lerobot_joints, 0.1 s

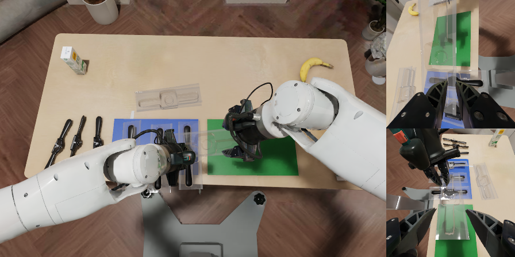R joints 29 -61 -44 -83 72 17 52, 463 -38 229, -3 47 -88, 100 6 0, 64. L joints -12 -40 30 -111 -57 35 -19, 428 73 141, 26 -39 -88, -96 -14 -23, 15. Camera 293 32 854, 29 3 -96, 7 -100 -1
{"right_j1.pos": 29.1, "right_j2.pos": -61.4, "right_j3.pos": -43.6, "right_j4.pos": -83.2, "right_j5.pos": 72.2, "right_j6.pos": 17.0, "right_j7.pos": 51.5, "right_grip.pos": 80, "left_j1.pos": -12.0, "left_j2.pos": -40.2, "left_j3.pos": 29.9, "left_j4.pos": -110.6, "left_j5.pos": -56.6, "left_j6.pos": 35.4, "left_j7.pos": -19.1, "left_grip.pos": 18}

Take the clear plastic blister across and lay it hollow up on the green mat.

{"right_j1.pos": 29.1, "right_j2.pos": -61.4, "right_j3.pos": -43.6, "right_j4.pos": -83.2, "right_j5.pos": 72.2, "right_j6.pos": 17.0, "right_j7.pos": 51.5, "right_grip.pos": 81, "left_j1.pos": -11.9, "left_j2.pos": -39.6, "left_j3.pos": 29.9, "left_j4.pos": -111.9, "left_j5.pos": -56.5, "left_j6.pos": 35.3, "left_j7.pos": -18.3, "left_grip.pos": 15}
